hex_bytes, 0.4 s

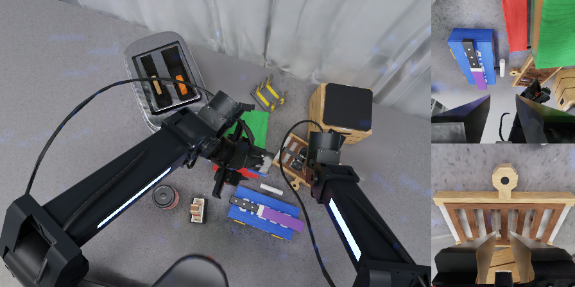R 257 758 145, 21 93 30, -83 1 56, 20. L 71 638 108, 56 80 -21, 34 1 94, 34. Camera 797, 0 97 26, 100 0 0

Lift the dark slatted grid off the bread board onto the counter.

83580287C800800800C66800800800800800800992
